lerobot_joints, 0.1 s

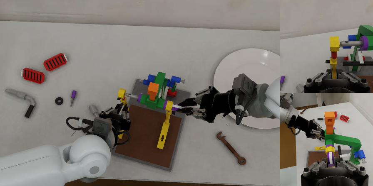R joints 10 25 -54 103 51 -27 -42, 469 -83 238, 14 69 -71, 98 -21 -1, 18. L joints 22 -45 46 -112 -79 16 -57, 507 78 137, 77 -17 -62, -20 -98 2, 12. Camera 113 -1 1092, 42 3 -91, 8 -100 0
{"right_j1.pos": 9.5, "right_j2.pos": 25.3, "right_j3.pos": -54.0, "right_j4.pos": 102.9, "right_j5.pos": 50.7, "right_j6.pos": -27.1, "right_j7.pos": -42.3, "right_grip.pos": 20, "left_j1.pos": 21.7, "left_j2.pos": -44.9, "left_j3.pos": 45.8, "left_j4.pos": -112.3, "left_j5.pos": -79.2, "left_j6.pos": 16.2, "left_j7.pos": -56.7, "left_grip.pos": 13}

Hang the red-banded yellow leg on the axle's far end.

{"right_j1.pos": 9.5, "right_j2.pos": 25.3, "right_j3.pos": -54.0, "right_j4.pos": 102.9, "right_j5.pos": 50.7, "right_j6.pos": -27.1, "right_j7.pos": -42.3, "right_grip.pos": 0, "left_j1.pos": 21.8, "left_j2.pos": -46.0, "left_j3.pos": 46.1, "left_j4.pos": -112.3, "left_j5.pos": -78.9, "left_j6.pos": 16.3, "left_j7.pos": -57.6, "left_grip.pos": 0}
